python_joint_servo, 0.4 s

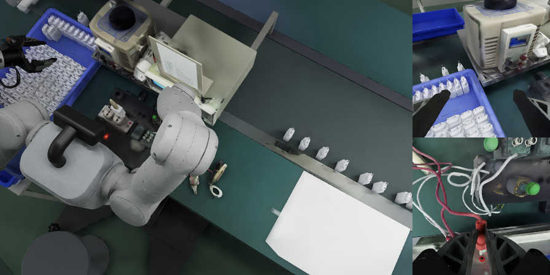R joints -115 75 109 -131 10 -16 19, 305 -105 197, 12 14 -98, 4 99 14, 12. L joints 133 -64 -166 -130 -17 49 -80, 257 399 283, 74 -31 -60, -39 -92 -1, 82. Camera 16 -393 1364, 23 13 -96, 51 -86 0
right.servo_j([-2.016, 1.304, 1.897, -2.292, 0.179, -0.279, 0.325])
right.gripper.move(0.012)
left.servo_j([2.321, -1.112, -2.890, -2.261, -0.292, 0.855, -1.390])
left.gripper.move(0.082)

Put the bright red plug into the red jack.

right.servo_j([-2.034, 1.304, 1.907, -2.283, 0.181, -0.272, 0.328])
right.gripper.move(0.000)
